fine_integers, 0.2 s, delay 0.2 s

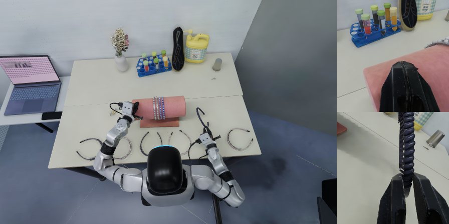R 266 -232 101, 98 7 -18, 16 -84 51, 8. L 395 129 212, 89 -40 -24, -41 -91 0, 0. Camera -100 -10 1057, 45 -2 -89, -8 -100 -2
26615,-23245,10149,21036,6749,17854,772,39478,12938,21165,22306,-4817,17553,0

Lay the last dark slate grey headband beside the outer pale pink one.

19769,-26728,8028,15293,13846,15051,0,39159,12996,19451,22844,-4931,16969,0
